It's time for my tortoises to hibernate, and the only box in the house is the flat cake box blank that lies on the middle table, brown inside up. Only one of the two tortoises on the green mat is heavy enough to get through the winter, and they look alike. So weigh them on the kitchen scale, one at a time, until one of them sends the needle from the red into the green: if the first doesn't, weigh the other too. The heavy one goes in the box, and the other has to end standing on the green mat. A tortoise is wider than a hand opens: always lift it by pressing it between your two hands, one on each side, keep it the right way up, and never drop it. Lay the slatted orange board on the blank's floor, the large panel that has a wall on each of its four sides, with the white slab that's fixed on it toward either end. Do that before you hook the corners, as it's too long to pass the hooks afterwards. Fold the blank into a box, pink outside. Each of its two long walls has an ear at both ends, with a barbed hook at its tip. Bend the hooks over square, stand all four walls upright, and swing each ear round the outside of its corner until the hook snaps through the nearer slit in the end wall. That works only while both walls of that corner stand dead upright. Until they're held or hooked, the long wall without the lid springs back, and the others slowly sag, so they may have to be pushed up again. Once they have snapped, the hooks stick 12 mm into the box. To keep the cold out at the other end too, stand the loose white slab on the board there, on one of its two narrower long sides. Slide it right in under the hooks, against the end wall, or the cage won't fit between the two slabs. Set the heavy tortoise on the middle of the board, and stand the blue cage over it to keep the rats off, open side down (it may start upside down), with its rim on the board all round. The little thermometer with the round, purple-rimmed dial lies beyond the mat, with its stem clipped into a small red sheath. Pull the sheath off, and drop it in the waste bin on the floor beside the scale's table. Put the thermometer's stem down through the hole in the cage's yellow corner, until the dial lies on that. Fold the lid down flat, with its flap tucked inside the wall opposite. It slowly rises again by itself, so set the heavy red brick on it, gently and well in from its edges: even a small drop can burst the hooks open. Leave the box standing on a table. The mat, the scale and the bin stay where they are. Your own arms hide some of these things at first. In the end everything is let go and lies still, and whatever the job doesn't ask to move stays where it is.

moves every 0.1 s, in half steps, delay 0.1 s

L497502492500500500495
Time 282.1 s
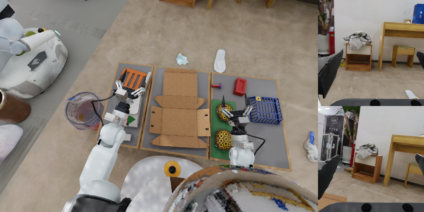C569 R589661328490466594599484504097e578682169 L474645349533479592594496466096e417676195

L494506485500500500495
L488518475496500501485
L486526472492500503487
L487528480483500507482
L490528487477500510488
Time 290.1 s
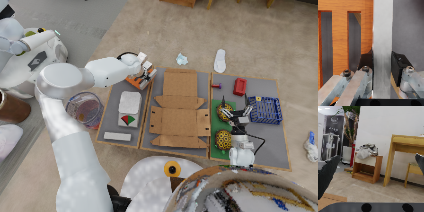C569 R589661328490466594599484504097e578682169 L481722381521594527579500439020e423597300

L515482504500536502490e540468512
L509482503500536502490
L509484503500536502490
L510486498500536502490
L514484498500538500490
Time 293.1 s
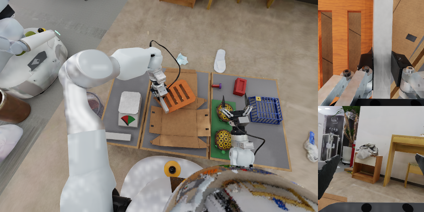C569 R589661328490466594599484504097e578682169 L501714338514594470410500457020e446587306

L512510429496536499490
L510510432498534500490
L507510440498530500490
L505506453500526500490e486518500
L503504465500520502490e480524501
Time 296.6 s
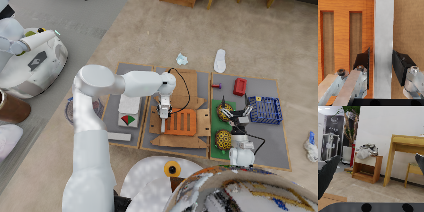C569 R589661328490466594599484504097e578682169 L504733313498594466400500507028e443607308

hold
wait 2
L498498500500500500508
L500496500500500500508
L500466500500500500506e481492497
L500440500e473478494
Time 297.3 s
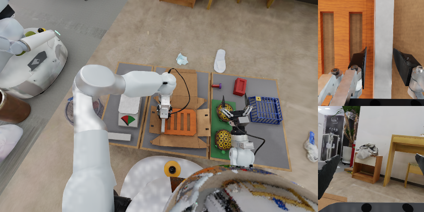C569 R589661328490466594599484504097e578682169 L504732313497594466400499507037e442606307

L507436503
L504446501
L500470502
L500488502
hold
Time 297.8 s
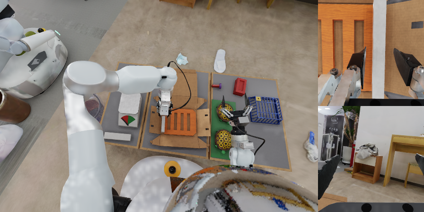C569 R589661328490466594599484504097e578682169 L504721313498594466400500507038e438601306

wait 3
R503504506498498498500 L506498501500496498500
R506508511495494497500 L514498502498492498500
R516518526490488489494e581488516 L529500504497484496500
R524526539486484486494e602484529 L539502506495478497500
R528534548481480481489 L551502504493474495493
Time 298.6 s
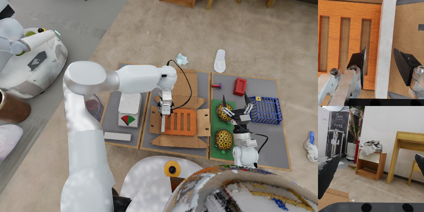C569 R590663330486470594598483509096e584682170 L507720314501594465400501500038e439601306

R530536554481478479492 L558502507495470493493
R538534553480478477488 L560502507495468493491e500530500
R540534553478476477492 L560502507493468493494e500534500
R538534549478476477488 L562502507493466491492
R539534547481478479492 L560502509493466493494
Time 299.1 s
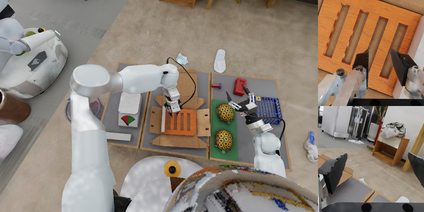C569 R597674343461494592588470536079e610676185 L522720315518591463405506470028e440607307

R537536541481478479488 L559500505493468493492
R536538537479476479492 L562502507493468493495
R537534531479478479488 L559502505493468493493
R539532529479478479492 L561502505495468493495
R536534521479478479489 L561500505495468493492
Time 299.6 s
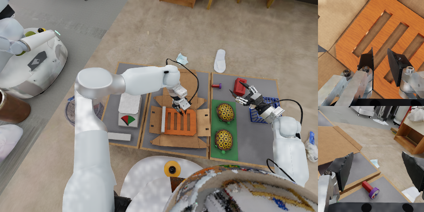C569 R604685350443520580572465560064e626667202 L537720318534587466419509442019e441612307

R537532517481478479492 L561500501493468491494
R534532509481478479488 L561502501493468491493e497538496
R533532505479478479491 L559502503493468493500e499540494
R532532497479478479489 L561500503493468491500
R531530493481478481492 L561498503493470491500
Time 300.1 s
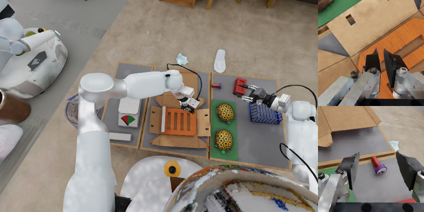C569 R610696350434546559550468580048e633658220 L553720320549583474441510420009e441619306

R528530486481478481491 L561500501493470493500
R525532480479478481494e515454556 L563500501493468493500
R520532475479476481495e514452552 L562500499493468491493
R527536468479476479500 L561500499493468491493
R527534464481478479500 L561500501493468493500
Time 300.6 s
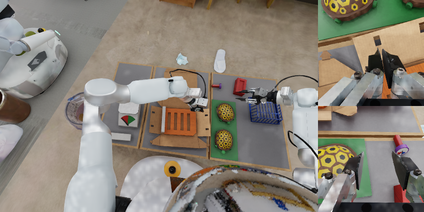C569 R616706343433566534526478594038e635649233 L568720322561578486468508406002e443627305

R521534462481478481500 L563498501493470493500
R509520478488486488500e512460525 L540498496495484495500
R513516478488488488500e513456520 L532500495495486495500
R520520469486486486500 L533502505495480497500
R518520471488486488500 L538502496495482495500
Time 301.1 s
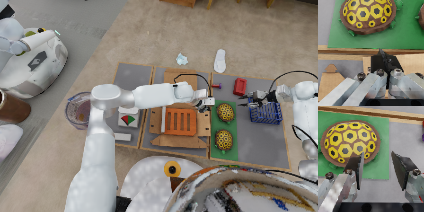C569 R620713335439578514508489599037e637641240 L579720324566575496490504401000e446634303

R511512482493492491500 L527498494497490496500
R510510484493494493500 L520500497498490498500
R508510485493492493500e504474514 L522500501497488496500
R510510486493492493500 L522500497497490496500e515496504
R510508488495494495500 L518502497498492498500e515486508
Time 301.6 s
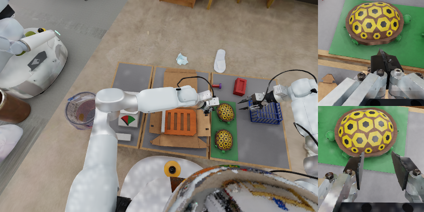C569 R621717330444583503500496600037e638635244 L585720324568573502501502400000e448639302

R506508489495496495500 L516500502500494500500
R502508490495496497500 L516500502500492498500
R503506491495496497500 L516500502498492498500
R503502495 L512502496e511492504
L508500497e507486507
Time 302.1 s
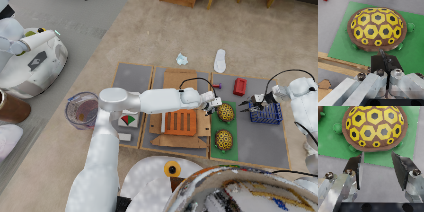C569 R623719328447585498496500600037e638632246 L589719324569573505508500400000e451638303

Re504486501
Re504486501
R504500499
hold
hold
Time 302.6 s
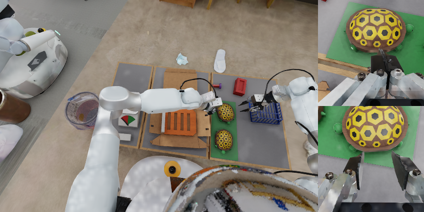C569 R623718328447585497496500600037e638630247 L589720324569573506508500400000e452637303

hold
hold
hold
hold
hold
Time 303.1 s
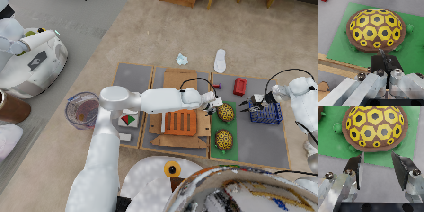C569 R623719328447585497496501600037e638630247 L589720324569573506508500400000e452637303

R502520500500498500500 L502524498500498500500
R502542502500494500500 L505546495500494500500
R494564499 L507570491
R483574496 L513576492
R487556494 L508556497
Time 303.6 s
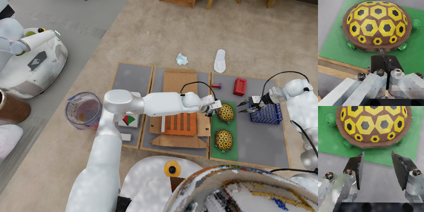C569 R623726329447585497494499600037e635633250 L591728324569572508511501401000e455641302

R483534493e493500509 L502534498
R479522497e503490504 L504520499
R481512493 L506512497
R479504495500498500500 L503506495500500498500
R476498500501496504500 L510496497
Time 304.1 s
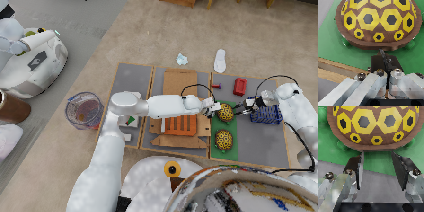C569 R620733328448585497494500600037e634634252 L592735324569572508511500401000e459645300

R470498501501496506500 L516490496499500496500
R464498503501496506500 L521482495
R456496505501496508500 L527476494501502494500
R455480507501494508500e503484506 L529458494501502492500
R455464507501494508500e509474503 L529440494501502492500
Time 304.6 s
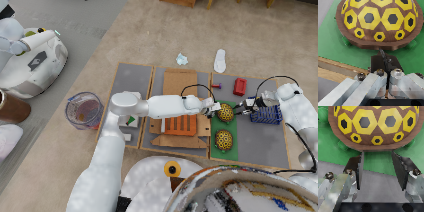C569 R619733327447585497495500600037e635633251 L592735324568573508511500401000e458645300

R457456509501494506500 L532430495502502490500
R459458510503494508500 L534430497502502490500
R455474509501494508500 L529450494501502492500
R455486509501494508500 L530460495501502492500
R453492509501494508500 L528466496501502492500
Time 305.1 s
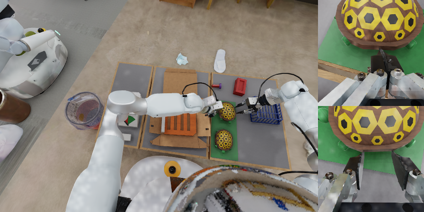C569 R620727327448585497495500600037e637628249 L593729324568573508512500401000e457642301

R453492509503494508500 L528468496501502492500
R453492509503494508500 L528468496501502492500
R453492509501494508500 L527468494501502492500
R455494507501494508500 L529468494501502492500
R455494509501494508500 L529468494501502492500
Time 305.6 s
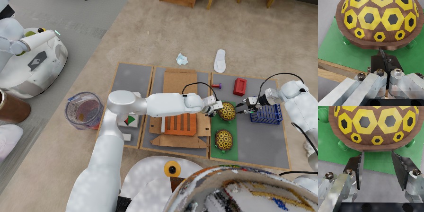C569 R620726327447585497495500600037e638628249 L593729324568573508512500401000e457642301

R453494509501494508500 L528468496501502492500
R453494509501494508500 L528468496501502492500
R441480509501494508500 L516456496501502492500
R427468511502494510500 L502442498501504492500
R405444512503496510500 L480420501503504493500
R388428511502496510500 L464406503501504494500
R378418510503494510500 L454402501501506494500
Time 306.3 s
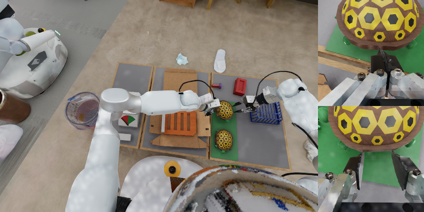C569 R613721328447585497496501600037e639626247 L585723325567574508511500401000e450638302

R374418509503494510500e511464494 L449404500501506496500e435428510
R379430504502494510500e506468501 L455418497501506496500e445428508
R385442501502494510500 L461432494502508498500
R393452500502494510500 L469446493501506496500
R391464500502494510500 L465456495501506496500
